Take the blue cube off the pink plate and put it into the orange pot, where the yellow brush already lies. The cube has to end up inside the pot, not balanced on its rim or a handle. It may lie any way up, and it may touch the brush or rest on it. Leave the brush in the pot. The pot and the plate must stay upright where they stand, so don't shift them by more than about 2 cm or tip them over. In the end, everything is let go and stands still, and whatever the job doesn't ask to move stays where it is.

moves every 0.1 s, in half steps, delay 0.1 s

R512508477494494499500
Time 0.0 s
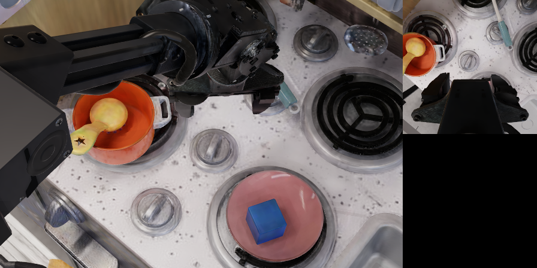C562 R505643333498597523401501485056

R523520451487488496500
R530528435483486495500
R531534427481486497500
R526536432482486499500
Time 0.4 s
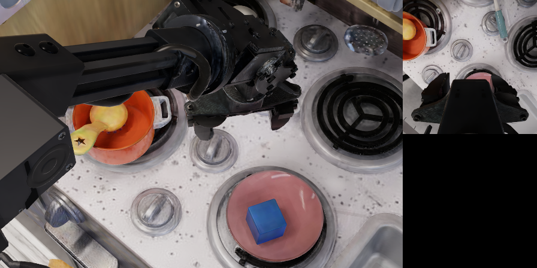C562 R510644326501598519404505474056

R521538441482490499500
R515538450485492499500
R511534459488492500500
R508528466490494500500
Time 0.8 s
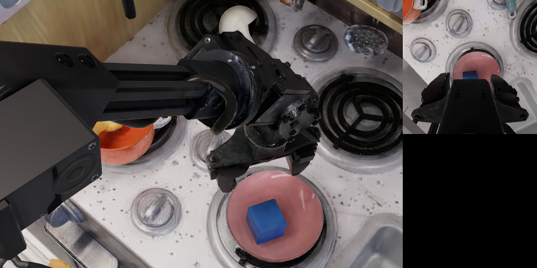C562 R514650317501600509406504465056

R507524472492496500500
R504522477492496500500
R502522479492496501500
R501522482494496501500
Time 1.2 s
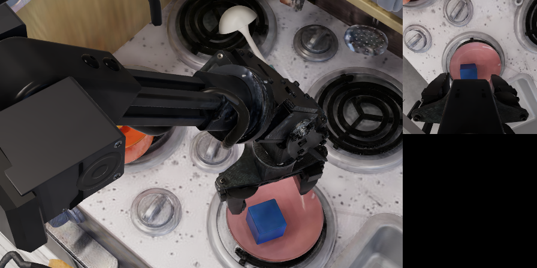C562 R516653314501600505408503461056

R503524481494498499500
R501522482494496499500
R499520482494498501500
R499516484
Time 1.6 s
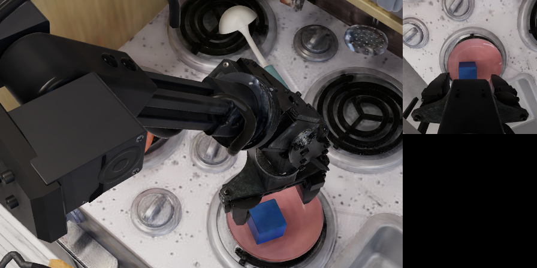C562 R517655312502600503409503459056

R497512486
R498508490
R496508491
R496510489
R496508491
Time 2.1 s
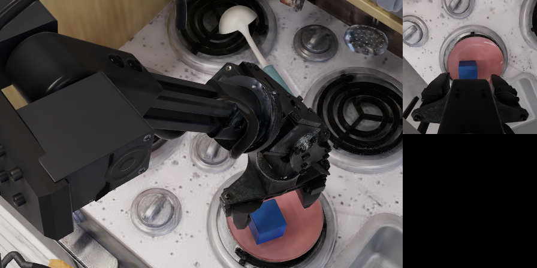C562 R517656311502600502409503459056

R497506493
R499504496
hold
hold
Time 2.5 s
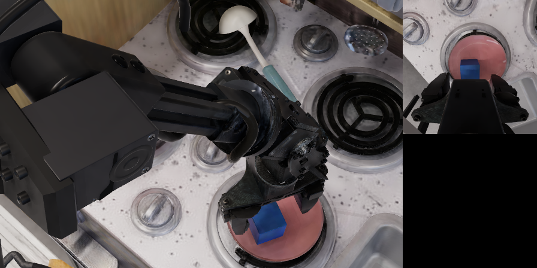C562 R517657311502600501409502459056

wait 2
R500512500
R500520500
R498522500
R498516500498498500500
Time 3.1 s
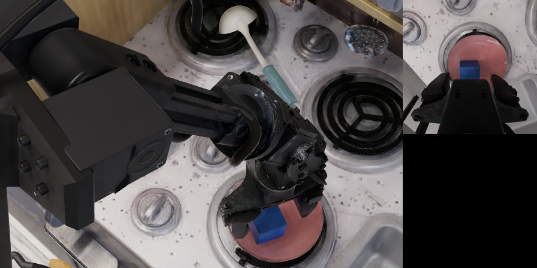C562 R517660310502600501409502459056

R498510500
R498510502
R498512502
R498514502
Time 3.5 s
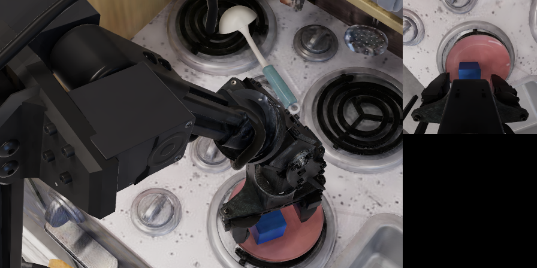C562 R517662310502600500409502459056

R498512502
R498508500
hold
hold
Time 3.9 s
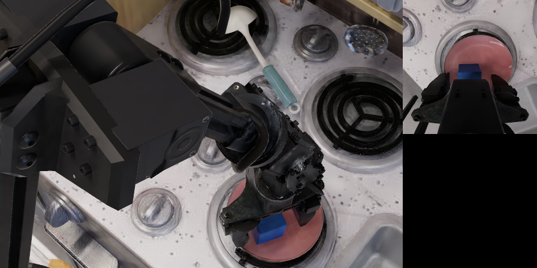C562 R517664310502600500409502459056

hold
hold
R498500502500500500460
R500500502502500500460
R500500500500500500460
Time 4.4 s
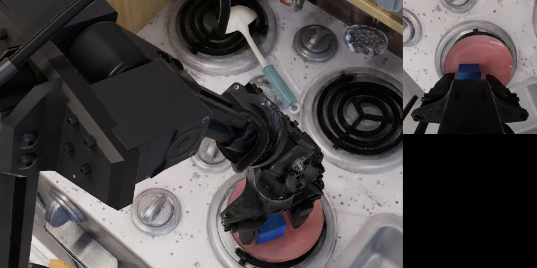C562 R517664310502600500409502458036

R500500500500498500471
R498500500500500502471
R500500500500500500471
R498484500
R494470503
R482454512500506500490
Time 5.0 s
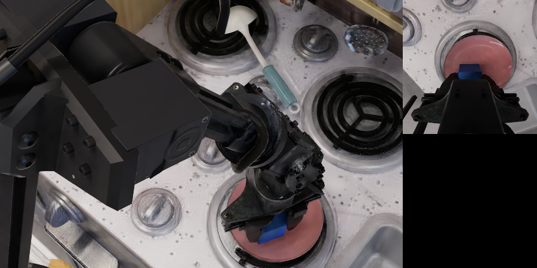C562 R517663310502600500409502458029

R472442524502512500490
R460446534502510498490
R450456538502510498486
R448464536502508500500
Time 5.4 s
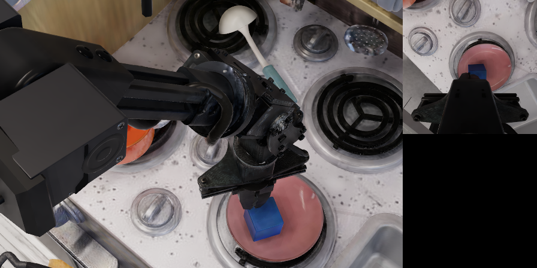C562 R511654314502600500406502467000

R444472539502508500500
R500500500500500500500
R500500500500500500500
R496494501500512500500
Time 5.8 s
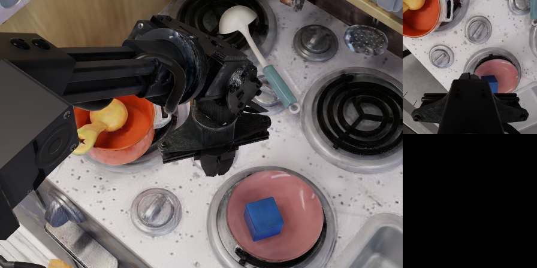C562 R504650319501600501405501470000

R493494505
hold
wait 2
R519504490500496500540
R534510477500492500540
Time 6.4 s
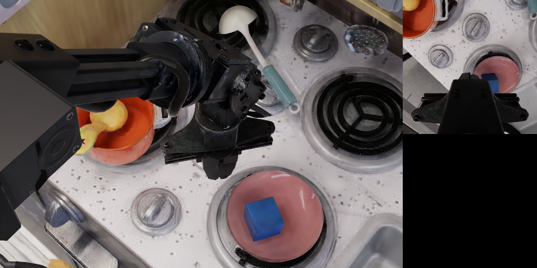C562 R504650319501600501404501471005

R525508483502496500540
R525512483500500500525
R529516482500494498512
R529516480
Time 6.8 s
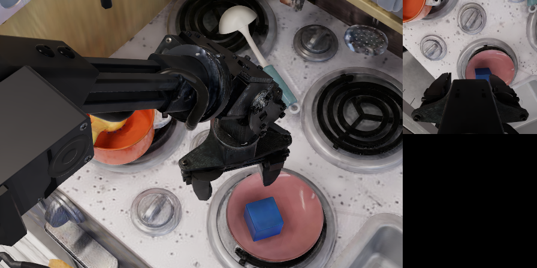C562 R509652315501600500406501466053

R526512485500498500500
R520510490
R515510493
R513510495502498500500
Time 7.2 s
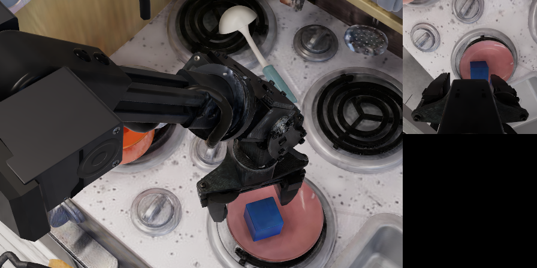C562 R512655312501600499406500465055

R513510495
R513512493502498500500
R513512495
R512506498
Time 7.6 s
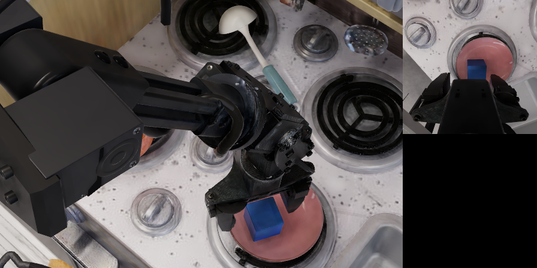C562 R514657311501600499408500462055

R508502500
R507500503
R507500503
R507500503
R507500503
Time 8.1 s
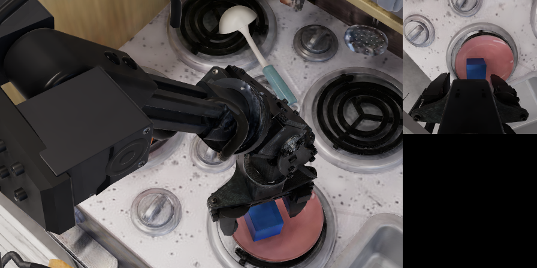C562 R514657310500600499407500462055

R504500501
hold
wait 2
R503510504
R505518505
